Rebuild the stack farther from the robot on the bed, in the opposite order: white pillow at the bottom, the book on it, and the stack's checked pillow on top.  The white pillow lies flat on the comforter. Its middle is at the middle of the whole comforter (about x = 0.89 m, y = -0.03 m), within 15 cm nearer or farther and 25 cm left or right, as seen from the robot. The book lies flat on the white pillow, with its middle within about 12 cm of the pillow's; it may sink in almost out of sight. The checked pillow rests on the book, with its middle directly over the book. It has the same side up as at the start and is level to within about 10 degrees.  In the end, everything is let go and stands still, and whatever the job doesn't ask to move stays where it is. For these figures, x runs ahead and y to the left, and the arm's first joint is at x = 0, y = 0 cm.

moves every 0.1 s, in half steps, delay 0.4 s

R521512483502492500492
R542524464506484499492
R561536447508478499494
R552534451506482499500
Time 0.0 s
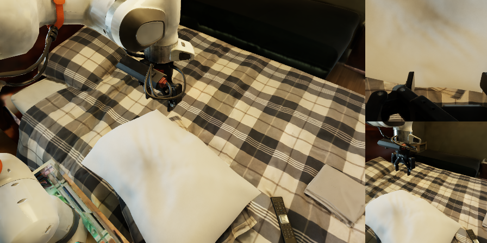C550 R481628368490599490421498561088e406538289

R554536450506480499492
R556538452509476497492
R563542445509474495494
R549534455507480497500
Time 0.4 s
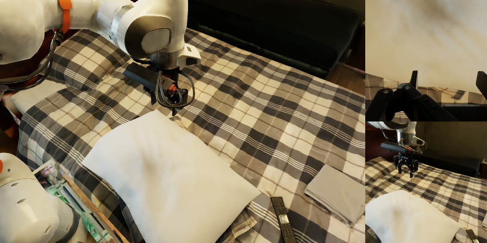C550 R487630364490599492417496556079e407538289

R550536451507480497492
R554536452509476497492
R563540445509474497492
R550534453507478497500
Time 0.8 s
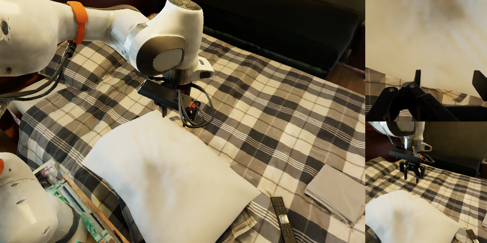C550 R495635357491599495412494547071e409538289

R552534453507478497492
R556536454509476497492
R562540449509474497492
R549534459509480497500
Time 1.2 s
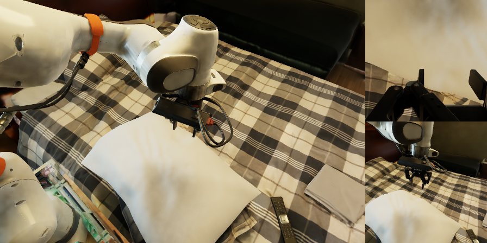C550 R503640350492600497407493537063e411538289

R551534459508480499493
R555534460510478500493
R564538455512476500492
R556528464510482500500
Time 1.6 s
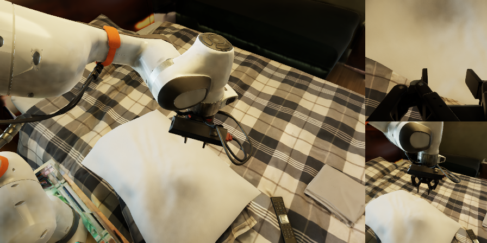C550 R511645342493600499404493526055e415538290

R560530463510480500492
R565530461510478498492
R573534457510474498492
R560528465509480497500
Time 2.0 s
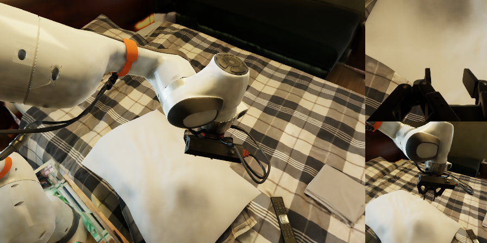C550 R518650335493600502402493516048e419539292

R565530461509480497492
R569532460510478498492
R576536453510476498494
R565530461508482499500
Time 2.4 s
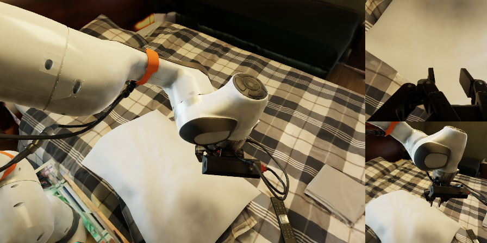C550 R525655328493600505400492505040e425540295

R567532460509480497492
R569534460509478497492
R576536455510474498494
R562528463508480499500
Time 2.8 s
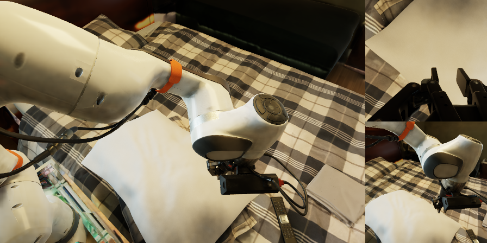C550 R533659321492599509400493494031e432542298

R563530459508480499492
R565532459510478502492
R570534454512474502492
R556528464510480503500
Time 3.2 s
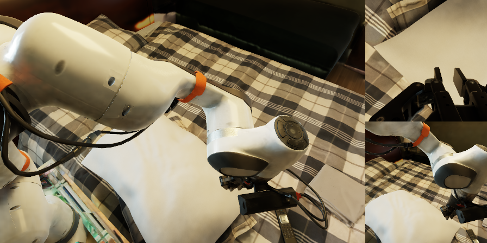C550 R542664314492599511402494483023e440545301

R558532464510478503492
R560536467512476502492
R567540462514472502492
R555532470512478502500
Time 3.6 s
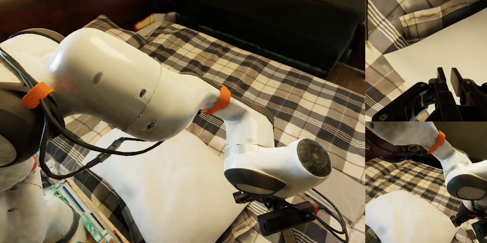C550 R550669306492599513404496473015e448550303

R553542472512480502493
R552552476512478502493
R554564476514474502492
R543552482512480502500
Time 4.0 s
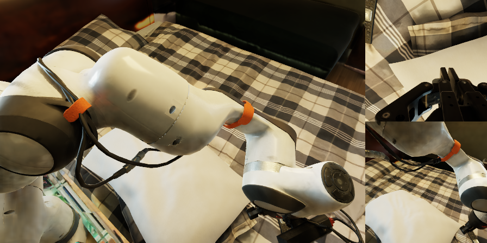C550 R558675300491598515407497463007e457556303

R538562488510488502500
R533570493508492503500
R531580497506496501500
R526564500506496501500
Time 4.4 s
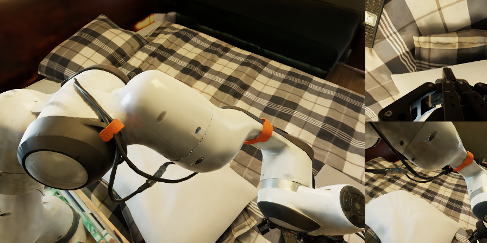C550 R564682294489598517412499453000e466564301

R524572502506498499500
R523578506507498497500
R521588505505500497500
R517570505
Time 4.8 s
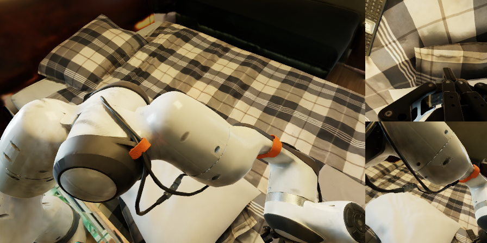C550 R567693292487597518413498450000e473572300

R517576505
R519578507505500497500
R519588507507498495500
R517570505507498495500
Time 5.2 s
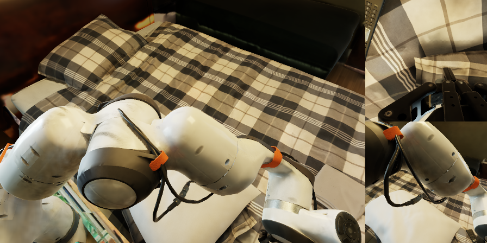C550 R568704291486597519414497450000e477578300

R516568502505500497500
R516560502505500497500
R517556505505500495500
R517540507505500495500
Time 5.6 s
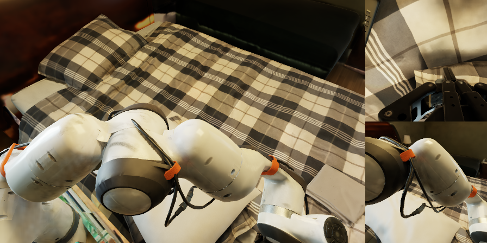C550 R569716292486597518414497449000e481585300

R516536504505500495500
R516532504507500497500
R514530504507500497500
R514528504507500497500
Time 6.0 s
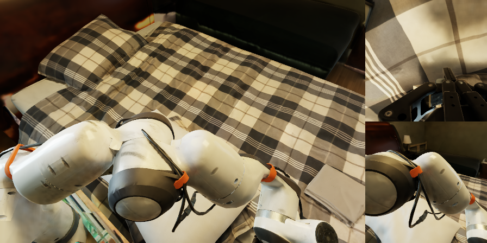C550 R569725292486597518414497449000e483591299

R512526504505500497500
R513524506505500495500
R513524506505500495500
R511524506505500495500
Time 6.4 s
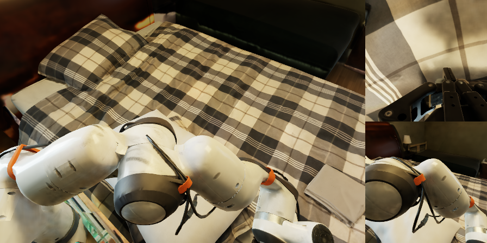C550 R569729292485597518414497449000e485594299

R512518504507500497500
R512512504507500497500e505510483
R512506504507500497500
R510502503505500497500
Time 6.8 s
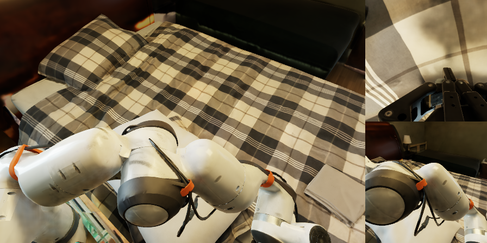C550 R569733292486597518414497449000e485597298

R508502501
R508502501
R506502501
R504502499
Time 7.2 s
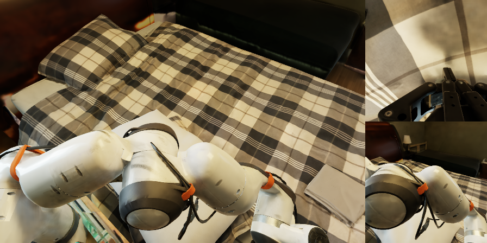C550 R570734292486597519414498450000e486598298

hold
hold
hold
hold
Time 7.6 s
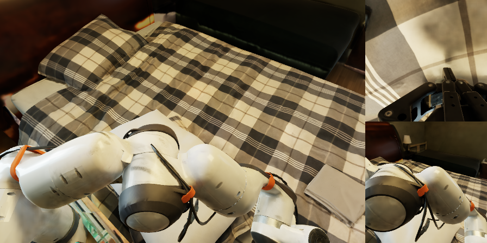C550 R570734293487597521414499450000e486598297

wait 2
R487502518
R476504535
R471504560500496500500
R466502578500494502500
R466496592498490502500
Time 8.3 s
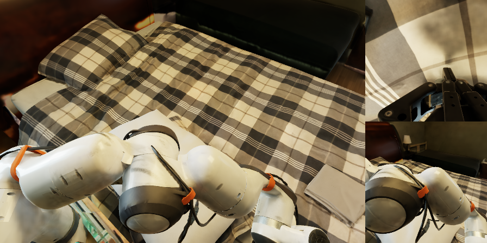C550 R571734292487597521414499449000e486599297

R464494600498488502500
R500500500500500500500
R500500500
R497500477
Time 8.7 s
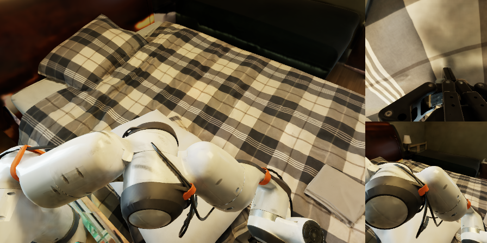C550 R570736300487597521415500447000e486599299

R497500481
R496500487
R497500495
R496500501
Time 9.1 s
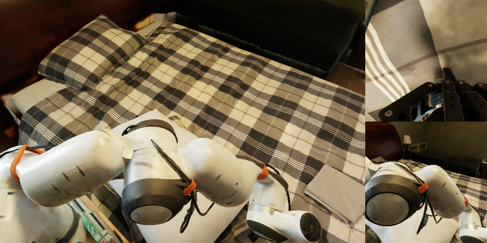C550 R571736302488597520417501445000e486599300

R495500503
R495500503
R493498509
R492498515
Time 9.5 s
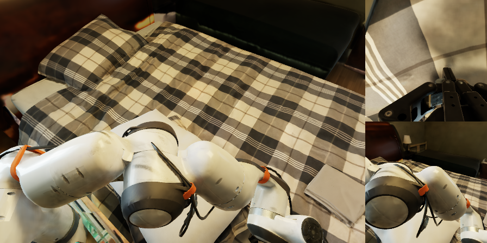C550 R571736299488597520416501446000e486599299

R491496519
R488496524
R486494528
R485492530
R481492530
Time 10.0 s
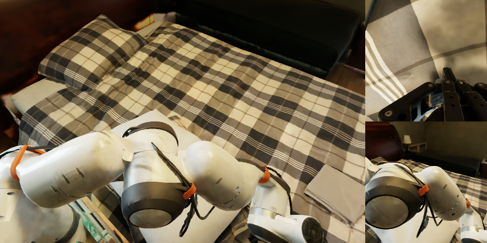C550 R570736300488597521416501446000e486599299

R481490530
R478490539
R474490551
R472490561
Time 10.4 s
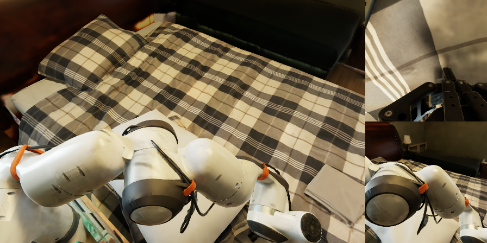C550 R570736303487597521417501445000e486599300

R468490566
R464490573500502502500
R460490579500498502500
R457490582500496502500
R454490586499494504500
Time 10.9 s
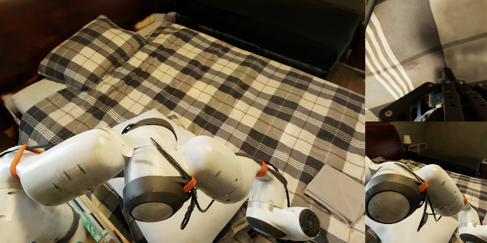C550 R570736306487597520417501444000e485599302

R452490586499492504500
R450490585499492506500
R451488582499492506500
R449490581497490506500
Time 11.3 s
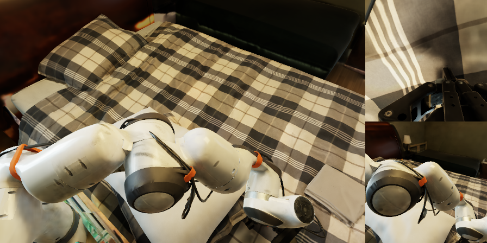C550 R569736314487597520419501441000e485598305

R447488579497490506500
R445488581497490508500e484472524
R445488585497490508500e484472524
R442488588499490506500
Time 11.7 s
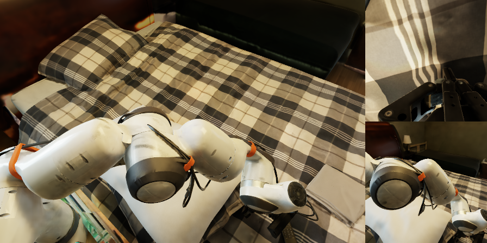C550 R567736324486597519423501436000e484598310

R442488590499490506500
R441488592497492506500
R439488592497492506500
R439488592497490504500
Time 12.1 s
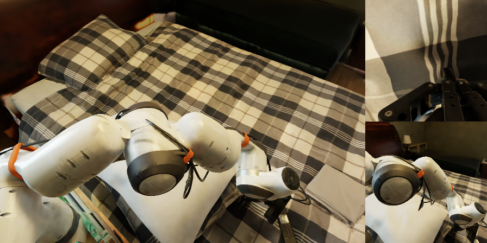C550 R564736334484597518428500430000e483598313

R448488565497494504500
R451488557497496504500
R454488552495496503500
R454488552497496504500
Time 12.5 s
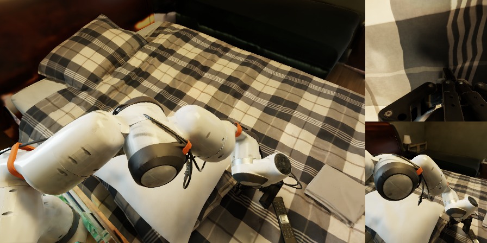C550 R561736346482597517433500426000e482598317

R457488544
R459488542
R460488538497500504500
R462490537
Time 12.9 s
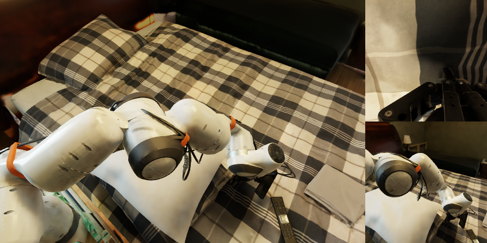C550 R558736354481597516436500423000e480598321

R462490537495500503500
R462490535
R464490535495500503500
R465490533497498504500
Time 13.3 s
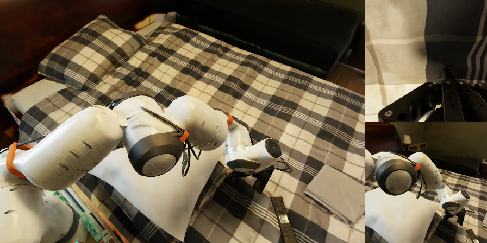C550 R556736358481597516438500422000e480598322

R467490529
R470490524
R471490520
R473490516
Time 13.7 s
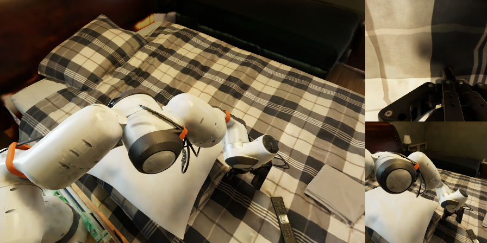C550 R555736361480597515439500421000e479598324

R473490516
R473490516
R474490514
R476490512
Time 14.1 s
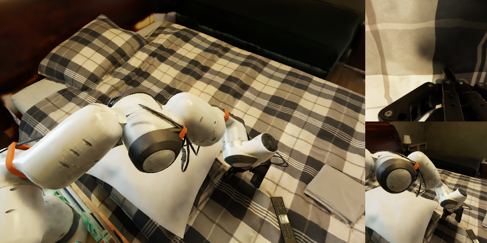C550 R554736362480597515440500420000e479598324

R476490509
R479490505
R479490503
R480490501
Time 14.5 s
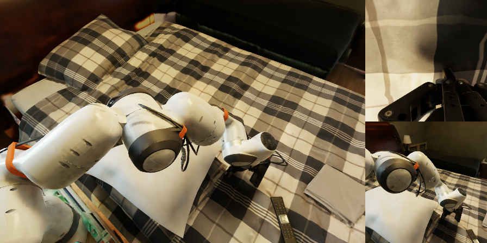C550 R554736364480597515440500420000e479598325

R482492499
R484492498
R486492496
R491494495
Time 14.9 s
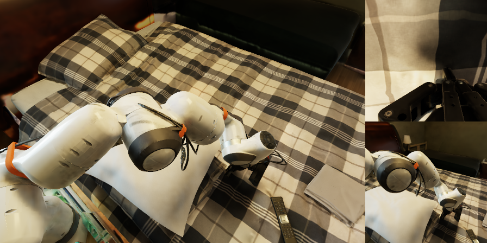C550 R553735365480597515440499420000e478597325

R495496495
hold
hold
R504502499
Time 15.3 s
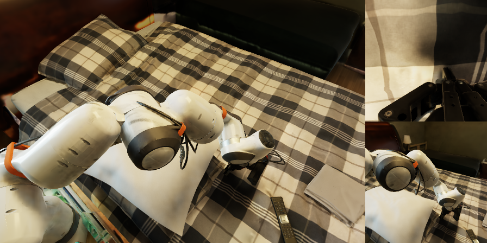C550 R551735365479597514439499420000e478596325

R504502499
R504502499
R528464486
R551426471
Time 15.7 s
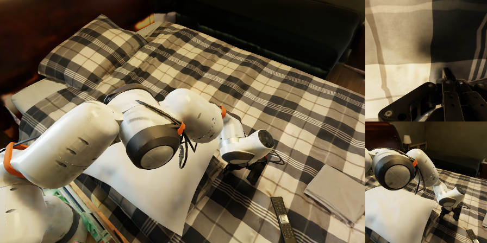C550 R550734365478597514439498420000e478595325

R560388467497508495514
R566362466495518491508
R552350476490530486520
R531352483486538486512
R510356489482542483528
R499358494480544483518
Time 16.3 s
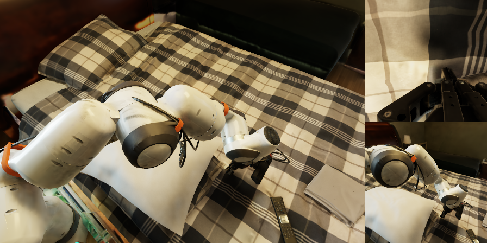C550 R554725362479597513438497421007e476591324

R492360497481546481530
R490362497481548479524
R484372500483548479526
R477380503487550482517
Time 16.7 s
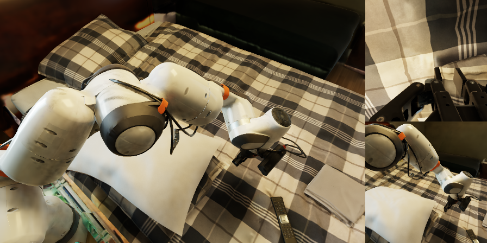C550 R558704361487599510424496435026e469578323

R471392508492552487514
R466400511498552490506
R459404514499552494511
R453406517499554494506
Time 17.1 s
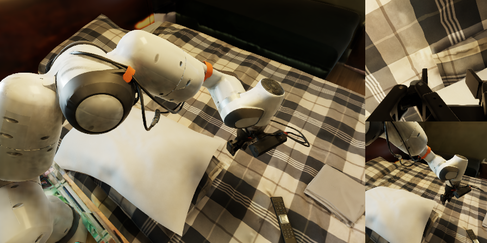C550 R555684362495600501411496455059e457565325

R448406520501554494510
R446406524501554494505
R443406526501552494511
R443406526501552494506
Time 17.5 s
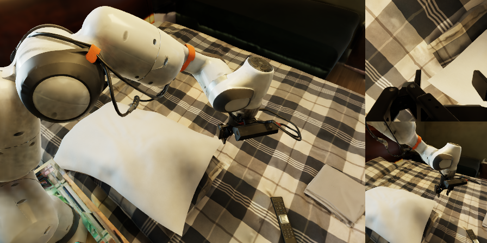C550 R547670365498600499402498480073e447556323

R467428517501538494505
R491452509503522494500
R512472500501510494500
R525484496501506494500
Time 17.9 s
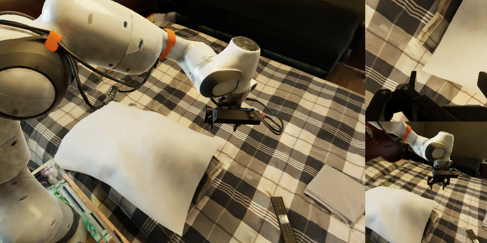C550 R536659369498600499400498508085e438549318

R529486498499504494500
R530484503501502494500
R529484507501500494500
R525486510501500494500
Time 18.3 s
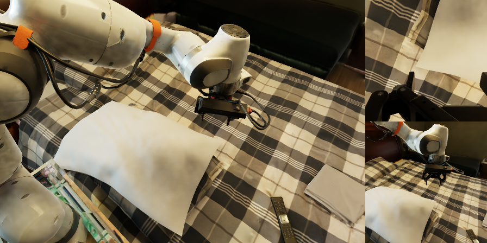C550 R529653371498600499402498520087e433545314

R519490509
R513498508
R510504503
R506506501
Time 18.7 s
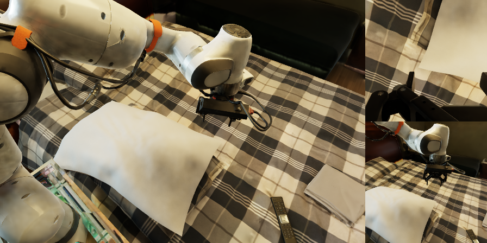C550 R531652370499600499402499521087e433545314

R506508501
R504506501
R504504501
hold
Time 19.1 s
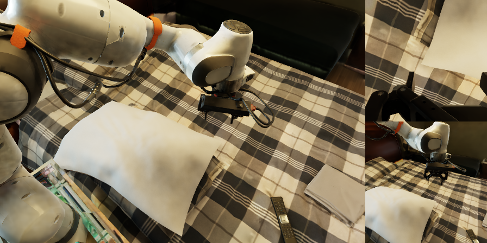C550 R532650371500600500402500521087e433545314

hold
hold
hold
hold
